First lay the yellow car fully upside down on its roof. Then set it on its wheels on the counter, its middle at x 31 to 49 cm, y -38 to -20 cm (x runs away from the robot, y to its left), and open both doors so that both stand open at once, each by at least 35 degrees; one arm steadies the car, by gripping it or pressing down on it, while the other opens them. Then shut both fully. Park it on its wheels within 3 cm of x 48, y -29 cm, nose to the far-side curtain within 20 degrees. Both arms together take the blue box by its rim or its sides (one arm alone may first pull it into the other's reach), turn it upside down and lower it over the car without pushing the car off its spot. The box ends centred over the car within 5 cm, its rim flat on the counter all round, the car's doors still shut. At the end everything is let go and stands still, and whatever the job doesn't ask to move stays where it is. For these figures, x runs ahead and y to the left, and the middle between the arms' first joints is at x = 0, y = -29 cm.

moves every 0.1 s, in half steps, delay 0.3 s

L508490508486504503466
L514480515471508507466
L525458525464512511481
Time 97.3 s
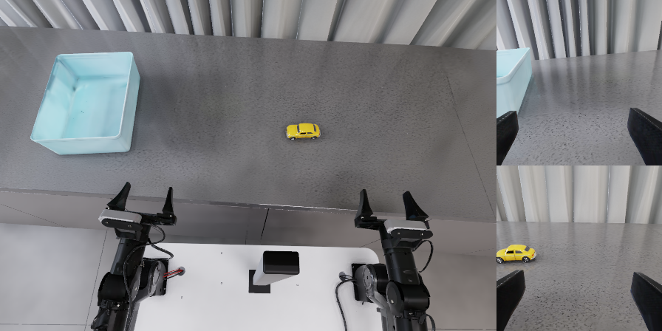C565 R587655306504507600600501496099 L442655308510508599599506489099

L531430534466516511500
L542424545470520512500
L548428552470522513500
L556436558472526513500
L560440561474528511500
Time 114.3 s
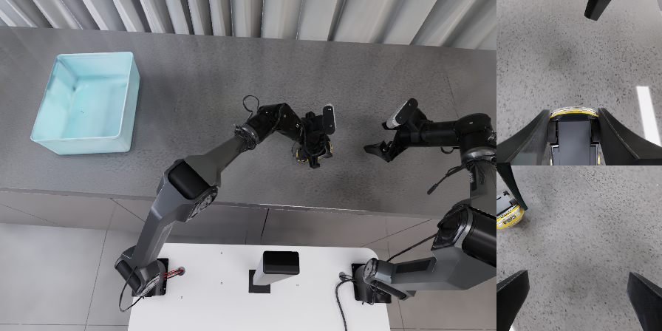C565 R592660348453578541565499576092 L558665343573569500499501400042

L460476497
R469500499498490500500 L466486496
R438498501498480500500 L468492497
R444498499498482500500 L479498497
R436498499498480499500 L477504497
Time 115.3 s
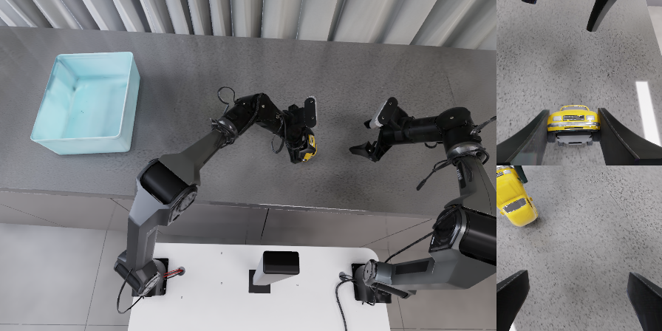C565 R576660348447578532551500586092 L545660343572570500498501400042

R415496505501472496500 L435518502
R414494503503472495500 L430518501
R412494501503472495500 L428518499494498499490
R412494501503472495500 L427520497494500499490
R441494502503482497500 L451518494492500500490
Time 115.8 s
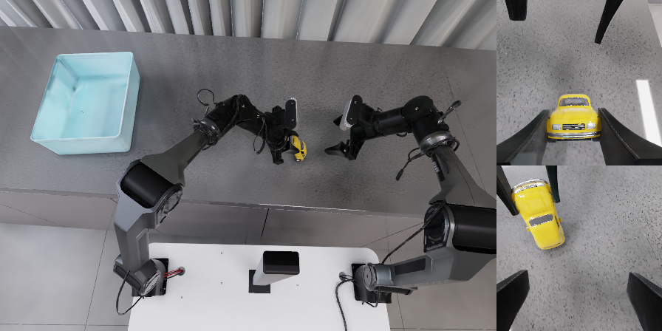C565 R558660348443579521532498595092 L533662344572569501499502400042

R441496502503484497500 L450524490491502498490
R433494502503480497500 L444530489489502499490
R447494503503486497500 L458528488489502499490
R443500502503486497500 L454538489489502499490
R437506503501484498500 L449548486487502497490
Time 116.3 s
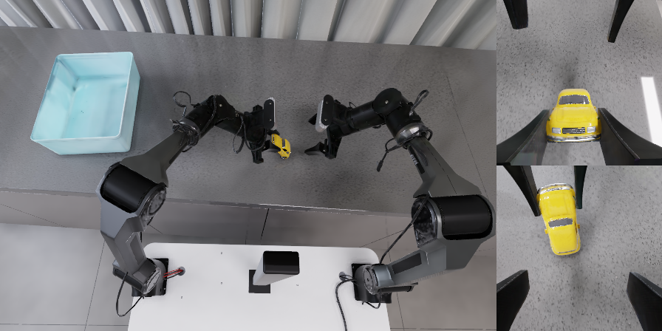C565 R543660349441580513516496599092 L520663345572570504500505400042

R431516505497484497500 L453558483487504497490
R437522503495486497500 L461558485487502497490
R449520500495490497500 L473552484489502497490
R469508501497494497500 L486540485487502497490
R476502502 L492536483487502497490
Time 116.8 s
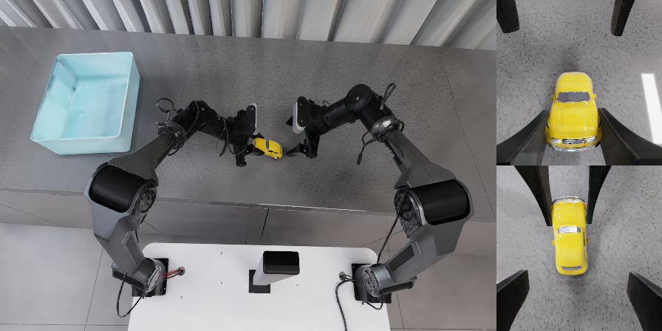C565 R529664349441580503504499600092 L510670346571570504500505400042

R478500501 L496536484485502498490
R478500501 L496538483485502498490
R479500505 L496538483485502498490
R481498507506502501500 L496538483483500498490
R483496508506504501500 L496538483483500496490
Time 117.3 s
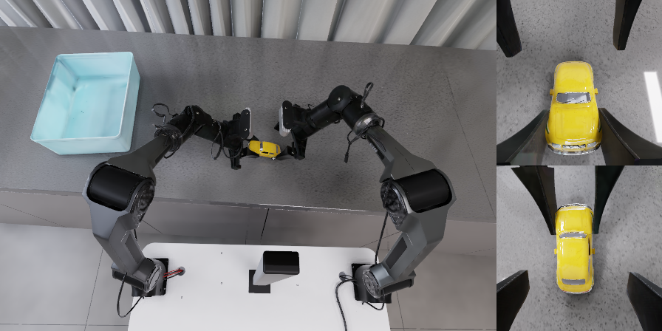C565 R524669348441581498500503600092 L508673346571570505500507400042

R483496506506504501500 L496536483483502496490
R483498504506502501500 L496536483483502496490
R484496504 L498532482483502498490
R489492505 L500528482483502498490
R493488504 L499526480483502498490
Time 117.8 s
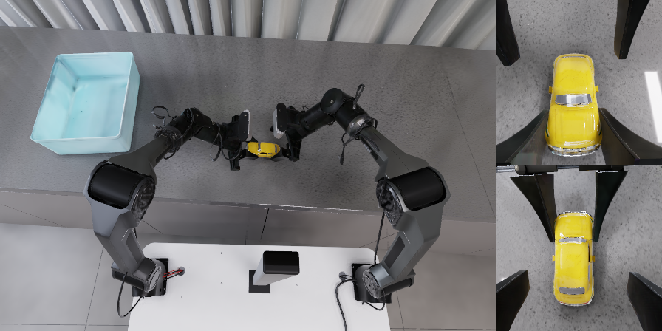C565 R521671348442581499500502600092 L507675346572570505500507400042

R495486503 L499526480483502498490
R495484503 L499526480483502498490
R495484503 L500526482483502498490
R495486503 L502522481485502498490
R497486503 L502512481489502497490
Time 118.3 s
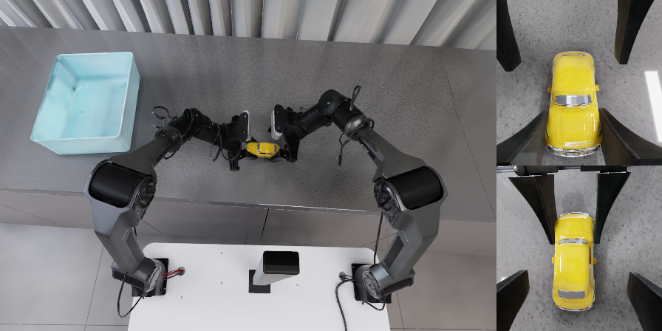C565 R520672348442582499500501600092 L507676346571570505500507400042

R498486500 L502504485493502498490
R498490500 L501502487
R500492500 L502502491
R500498500 L501502494
L501502496
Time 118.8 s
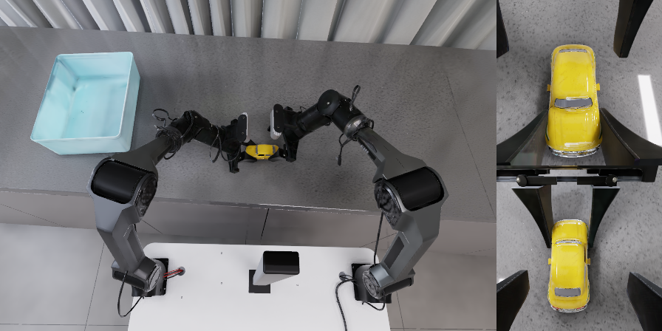C565 R519671349442581501501500600092 L507679345572569501501501400042

hold
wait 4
L501502498498502500515
L501502498498502500515
L500500500500500500510
L498498507
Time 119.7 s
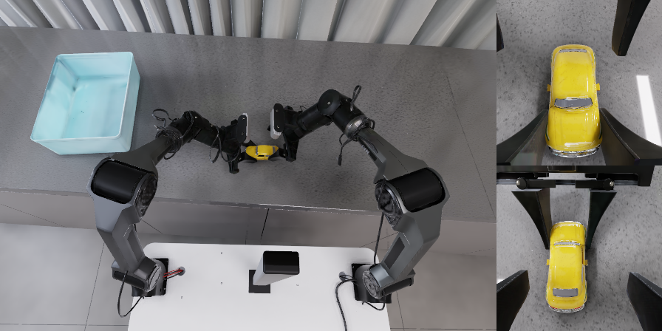C565 R519670349442581501501500600092 L507679344573569501500500400046

L498498509
L498498509
R497504505 L498494509496498499500
R494508508 L498490509489498499500
R490512511 L498488507484498496500
R490512511 L497488505486498495500
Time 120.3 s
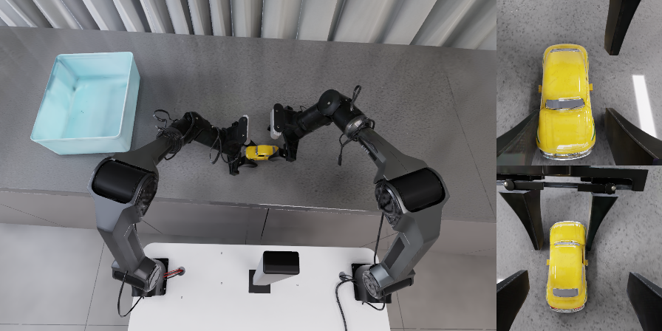C565 R519670349442581501501500600092 L507679343572569499499499400056

R488516511498498499500 L497492505483498496500
R489518513 L497494505478498495500
R490516511 L497494503478498495500
R495514505 L497494503487498497500
R497510503 L499494502493500498500
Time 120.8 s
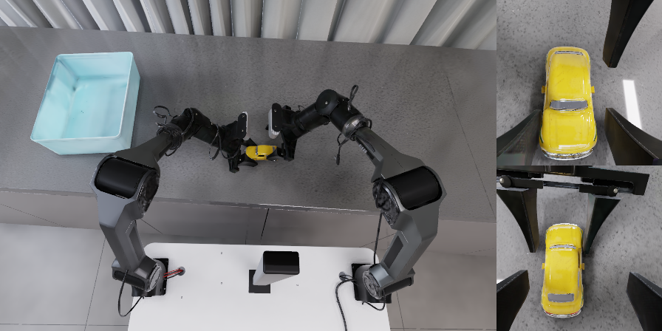C565 R518672350442581501501499600092 L507679343574567492500488401056

R499506502 L499492502
R499506504 L499492502
R499506504 L499492502
R499506502 L499494502
R500504500
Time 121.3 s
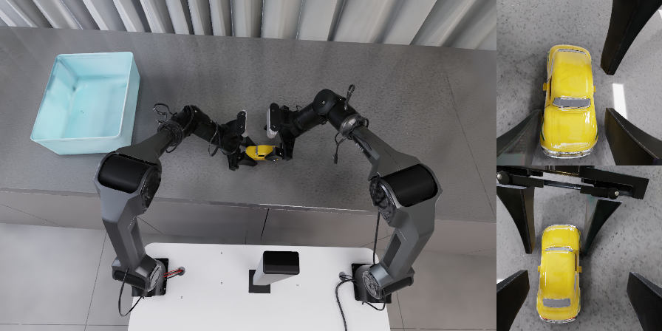C565 R517673351442581501500500600092 L507679343574566488501482402056

hold
hold
hold
L500500500500500500492
L500500500500500500492
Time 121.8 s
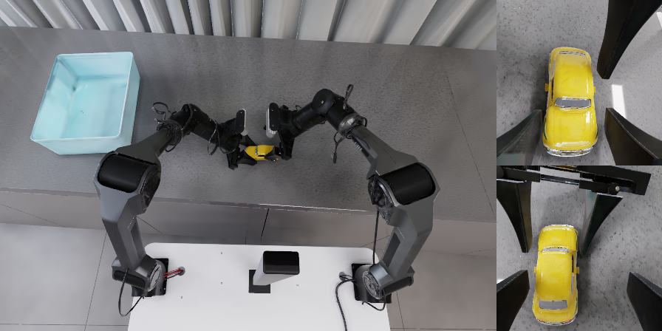C565 R517673351442581500501500600092 L507678344575565488500482402056

L500500500500500500485
L502500500500500500485
L502500500500500500485
L502500500500500500492
L502500500500500500492
L502500500500500500492
